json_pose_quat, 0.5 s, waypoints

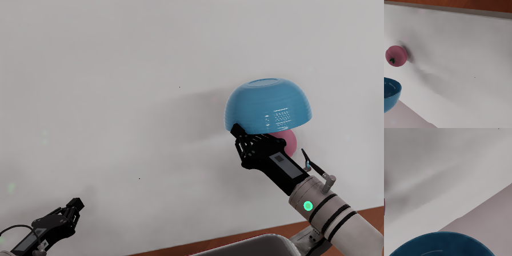R 297 -76 176, 82 49 -30, -25 78 57, 5. L 235 206 124, 57 -63 -53, 19 73 -66, 0. Camera 109 36 1068, 22 -4 -97, -18 -98 0
{"right": {"position": [0.297, -0.076, 0.176], "rotation": [0.489, 0.043, 0.806, 0.330], "gripper": 0.005}, "left": {"position": [0.235, 0.206, 0.124], "rotation": [0.317, -0.024, 0.874, -0.368], "gripper": 0.000}}

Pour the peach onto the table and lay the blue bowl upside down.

{"right": {"position": [0.258, -0.024, 0.161], "rotation": [0.498, -0.086, 0.798, 0.327], "gripper": 0.000}}
